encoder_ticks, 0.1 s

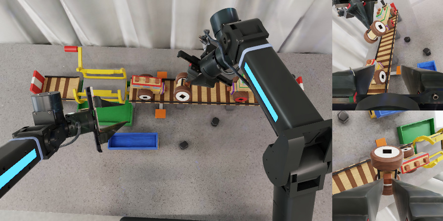R joints 13 134 119 -66 -28 33, 457 -61 219, 3 48 -88, 29 83 47, 13. L joints 4 103 47 0 59 -94, 364 127 214, 35 -84 -42, -85 -10 -51, 47. Camera 150 3 845, 33 1 -94, -1 -100 -1
2192,3567,3400,1295,1728,2418,13,2097,3215,2581,2053,2723,982,47

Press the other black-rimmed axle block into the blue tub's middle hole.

2175,3547,3380,1293,1607,2453,0,2078,3212,2545,2251,2768,874,47
